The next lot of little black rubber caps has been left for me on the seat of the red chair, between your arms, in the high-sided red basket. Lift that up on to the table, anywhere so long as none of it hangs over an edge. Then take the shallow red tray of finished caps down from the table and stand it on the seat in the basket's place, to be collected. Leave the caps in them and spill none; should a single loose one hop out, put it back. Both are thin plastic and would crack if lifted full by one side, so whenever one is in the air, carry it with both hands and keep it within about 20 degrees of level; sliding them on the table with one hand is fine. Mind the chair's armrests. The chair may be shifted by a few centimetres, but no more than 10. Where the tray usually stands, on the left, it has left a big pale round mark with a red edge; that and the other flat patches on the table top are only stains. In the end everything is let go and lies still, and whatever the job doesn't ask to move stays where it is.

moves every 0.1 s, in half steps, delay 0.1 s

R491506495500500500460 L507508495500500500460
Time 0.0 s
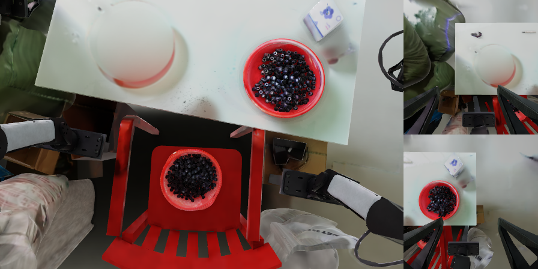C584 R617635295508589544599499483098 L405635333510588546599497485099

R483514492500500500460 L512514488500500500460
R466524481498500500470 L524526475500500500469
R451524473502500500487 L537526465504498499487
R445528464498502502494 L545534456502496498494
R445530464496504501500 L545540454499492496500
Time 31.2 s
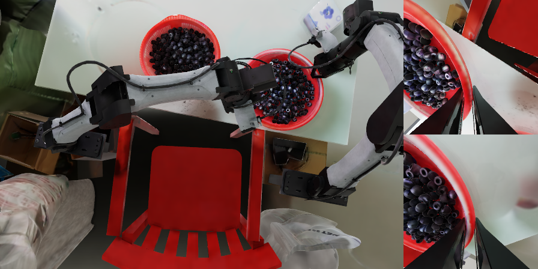C584 R593696316482598489588520543018 L533697295529596501412527462016

R465446445511498495490 L463458434503490494490
R460448440510496497490 L459458430503490494490
R471454462512498498490 L470462455505490495490
R471460462510498499490 L470468455503490494490
R466464457510496499490 L467470449503488494490
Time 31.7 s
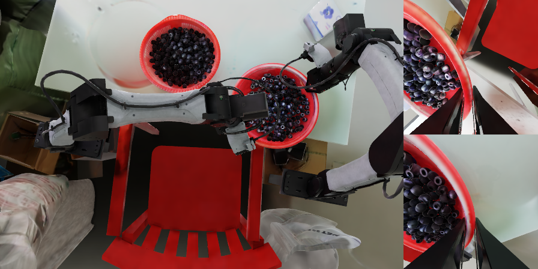C584 R586692304484598489586519547018 L527693281529596503413528459016

R455464445510494499490 L459470434503486496490
R467464463510496499490 L468470453503488496490
R465468465512496500490 L468476457503488494490
R459474460510496499490 L463480450503488494490
R449474446510494501490 L455478433501484494490
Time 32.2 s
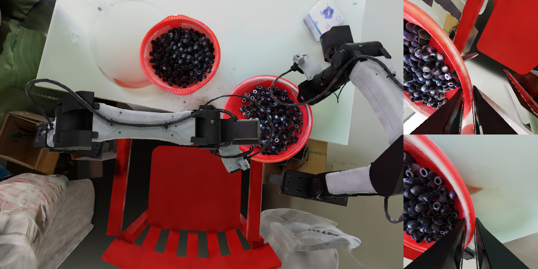C584 R577690293485598488583519552018 L520692267529596506415528455016

R463474462510496501490 L466478455501486494490
R463478464510496501490 L466482457501486494490
R457482462510496501490 L462486452501486494490
R446484450508494501490 L454488439501484494490
R461484464508498501490 L465486459501488494490
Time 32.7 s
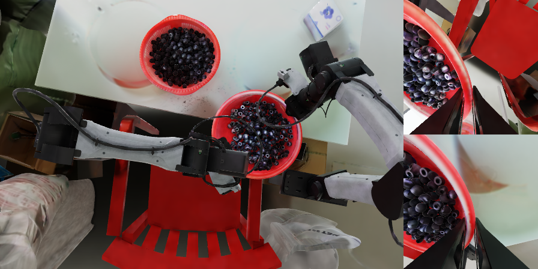C584 R569689285486598488579518558018 L514692254528596509419529449016

R460488466508498501490 L465490461501488494490
R455492463508498501490 L460494456501488494490
R444494452508496501490 L454494443501486494490
R463492462506500501490 L467490461501488494490
R463494464506500503490 L467494463501488494490
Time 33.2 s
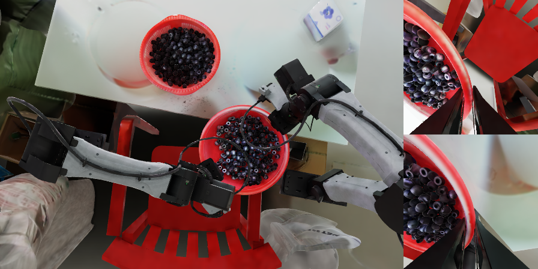C584 R559691276488598487575518564018 L506694241528595511423529444016

R454500465508498503490 L459498458501488494490
R442504455508496503490 L451502447501486494490
R460498466 L465496463499490492490
R460502466504500503490 L467498465499488492490
R454508465506498503490 L463506462499488494490
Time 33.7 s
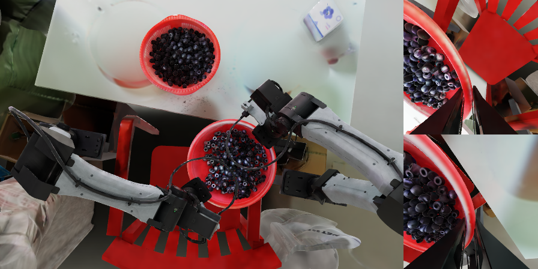C584 R549694267489599488571517569018 L498698230527595514426530440016

R443516458504494503490 L455512447499484494490
R439526457502494502490 L455520445499482494490
R441534461504494501490 L457530447499482492490
R456532471504496499490 L467530461501484492490
R461538474504496499490 L473538466501486492490
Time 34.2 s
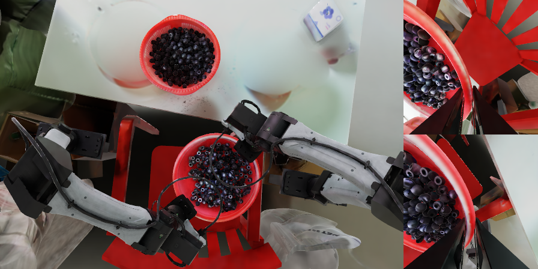C584 R535701257488598487566518573018 L487704216525596515430529435016

R463546477506496499490 L474546468501486492490
R474536484506498499490 L481538479501488492490
R477542489507500497490 L484544484501488490490
R477552493507500497490 L484554488503488490490
R480550495507500497490 L485552492503490492490
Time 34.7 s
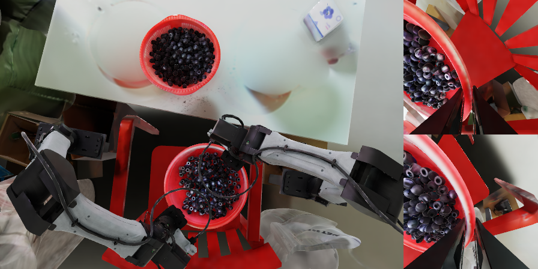C584 R529710252488598486563518576018 L482712210525596516433529432016

R488554500507502497490 L490558499503490492490
R490560503507502497490 L493564505503492492490
R493562505507502497490 L493566505503492492490
R497564508507504497490 L497568510503492492490
R500568512507504497490 L500572516503494492490
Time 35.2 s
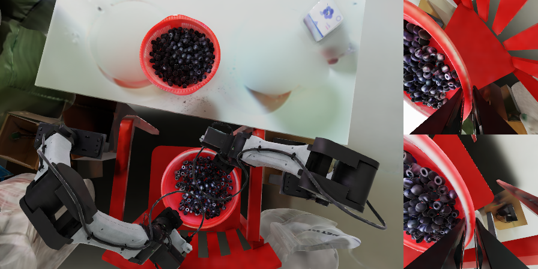C584 R524725250488598486561518577018 L479728207525595516435529430016

R502578514507504497490 L499580518503494492490
R502550514507504497490 L499552518503494494490
R506548515506504499490 L503550519505494495490
R510558518506504499490 L507560521503494494490
R514578518505502497490 L511580524503494494490
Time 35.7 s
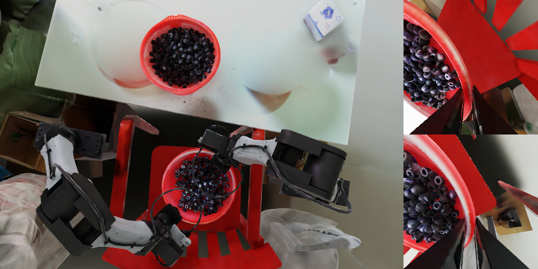C584 R524738251488598486561518577018 L478741207526595516434530430016

R512552518505502497490 L509556523503494494490
R512550518505502497490 L509554521503494494490
R511558520507502497490 L509562521503494496490
R515574520505502497490 L511578522505494497490
R515572520505502497490 L513576520505494497490
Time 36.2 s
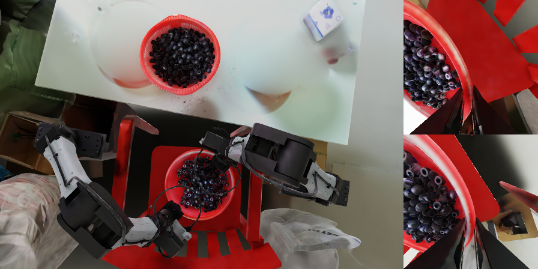C584 R525753251488598486562518577018 L479756208527595516435531431016

R516564518505500497490 L514568518503494496490
R514554516505502497490 L512558518502494498490
R512534516 L510536518502494498490
R510526516 L508530515502494498490
R508524515 L506528515502494498490
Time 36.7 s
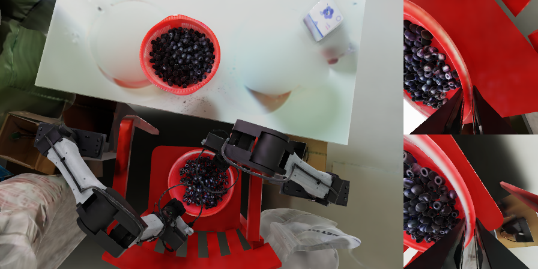C584 R526765251487598487562518577018 L480768209527595517435531431016

R508528513 L506530515501494496490
R508524515 L504526517500494498490
R508518513 L504522517502494498490
R508516513 L506520515500494498490
R508516513 L506520515500494498490
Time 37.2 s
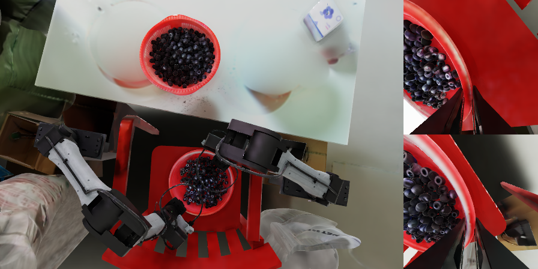C584 R527770251487598487562518577018 L481773209527595517435531431016

R506518515 L504520517500494498490
R506514515 L504518517500494498490
R508508515 L504512517502494498490
R508504515 L504508517500494498490
R508504513 L504508515500494498490
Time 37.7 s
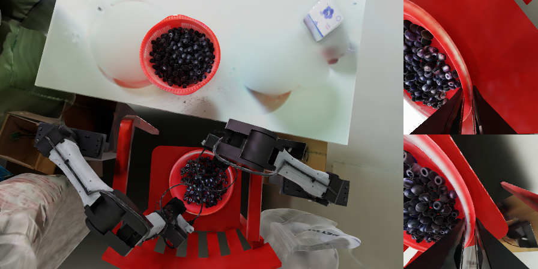C584 R527772251487598487562518577018 L481775209527595517435531431016

R508504513 L504508517500494498490
R508504513505500497490 L504508517500494498490
R508504513505500497490 L504508517500494498490
R506502513505502495490 L502508516502494498490
R507502511505502497490 L500508514
R505502511505502497490 L500508514
R505502509505502497490 L500508514
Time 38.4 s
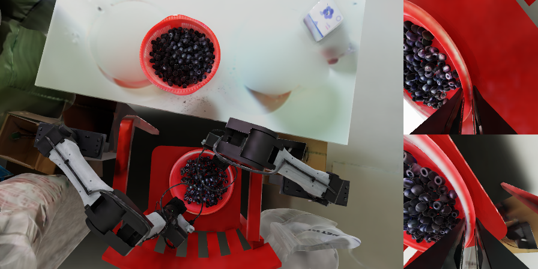C584 R527772252487598487561518577018 L481775209528594517436532430016

R505500509505502497490 L500506514
R505500509505502497490 L498508514
R505500509505502497490 L498508514
R505502507 L500506514
R505502507 L498506514
R503500507 L498508514
R503500507 L498508514
R503500507 L498506512
R505500507 L498506514
R503500507 L498506512
R503500507 L498506512
R503500507 L498506512
R503500505 L498506512
R503500505 L498506512
R503500505 L498506512
R502500502 L499504506
R498500500500500500490 L500500500500498500490
R498498500500500500524 L500498500500498500526
R498494500500500500524 L500494500500498500526
R496480497500500502518 L494480497500500500520
R486464484491494509500 L492464487498506500500
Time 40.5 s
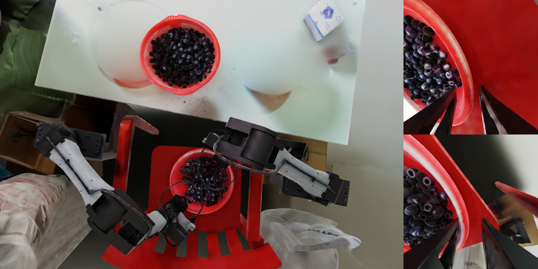C584 R529773255492599493564511576041 L482776210528594518438532428041

R484442484491492505500 L486442484492510501500
R471424478487490506500 L490418472484512498500
R449412473486488510500 L492400469474516496500
R432410464484488514500 L494398473470518496500
R418402454482488514500 L485390492468520498500
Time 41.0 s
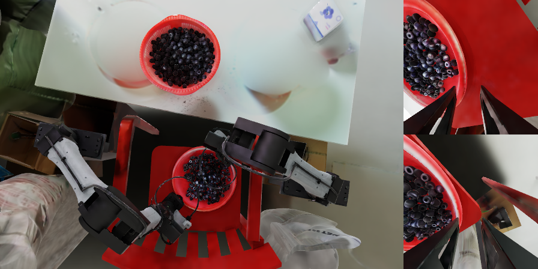C584 R535763259507600502566494575041 L478769212528595511439527426042

R406396448482488514500 L479382505466524499500
R398378451481490524500 L484360498472524500500
R400362451478492529500 L490346484480522499500
R415354448473492531500 L498336469488520496500
R419352446471492534500 L498336469493518495500
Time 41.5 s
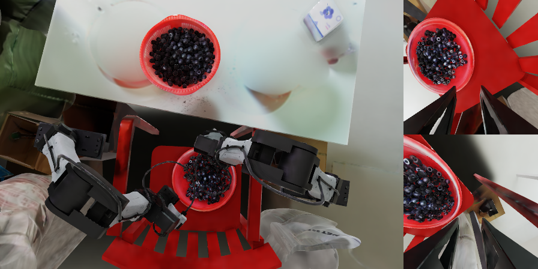C584 R532742258518598508563482576041 L475747216528596495437515424042

R423356445469492534500 L500340474495518495500
R425358445469492534500 L502342472495516493500
R425374445469490534500 L509354467493516491500
R429388444469490534500 L515362466491516489500
R433412442467490532500 L510388469491516491500
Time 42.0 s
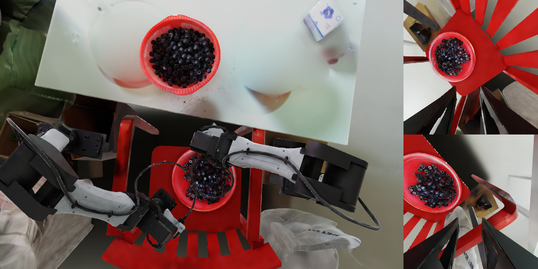C584 R530714258517598509563482575041 L475719215527596495436513424042

R436428440467490532500 L506406473493516491500
R438452441467490532500 L501432476495516491500
R440466439468490530500 L501448478495514491500
R442474439466490529500 L499458480497514493500
R442476439466490529500 L499460480497514493500
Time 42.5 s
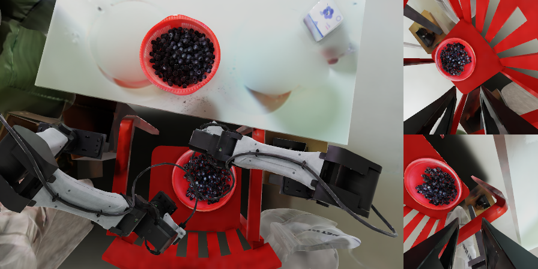C584 R529708259516598510563482575041 L475712214527596494436513424042

R442476439466490529500 L501458480497516493500
R442476439466490529500 L501460480495516491500
R448480440466492527500 L503464480495512493500
R462488442467492520500 L498478486497510495500
R473498448467496516500 L495492491500506500500
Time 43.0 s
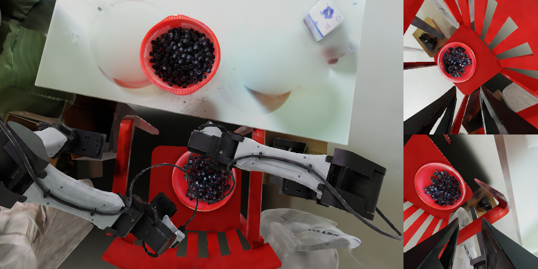C584 R525705257510599509562487577041 L476708213530595491433514427042

R478502453470498512500 L494500497
R484502459474500511500
R487500466479500507500
R490500472483502506500
R493500479487502504500
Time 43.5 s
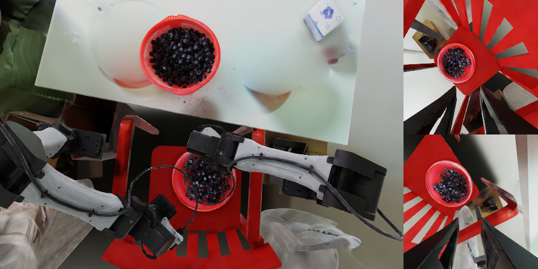C584 R523704253506600500561496579041 L476707212529595490431514428042

R496500485492502503500
R497500492
hold
hold
hold
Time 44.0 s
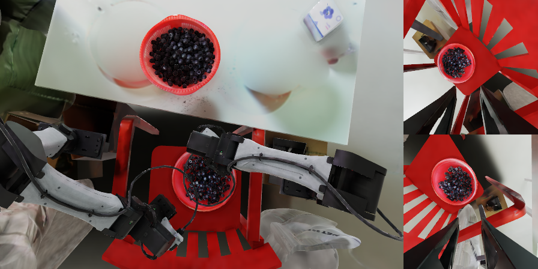C584 R522704251504600495561501579041 L476707212529595490431514429042

hold
hold
hold
hold
hold
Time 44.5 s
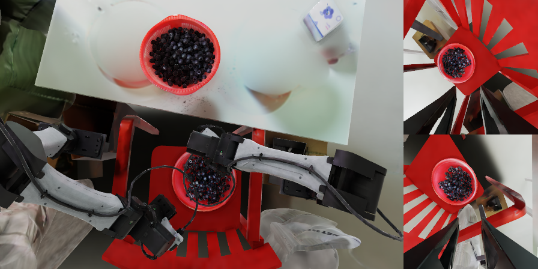C584 R522704251504600495561501579041 L476707212529595490431514429042

hold
hold
hold
hold
hold
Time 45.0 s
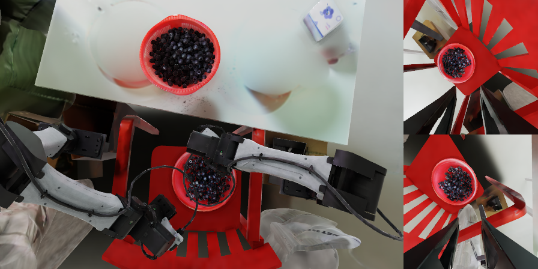C584 R522704251504600495562501579041 L476707212529595490431514429042

hold
hold
hold
hold
hold
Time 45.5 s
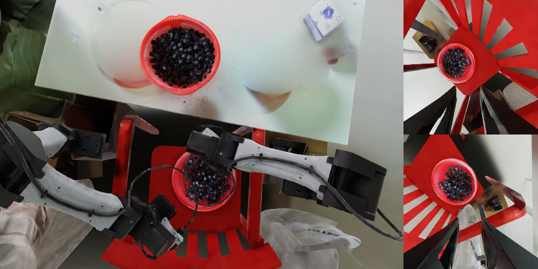C584 R522704251504600495562501579041 L476707212529595490431514429042

done
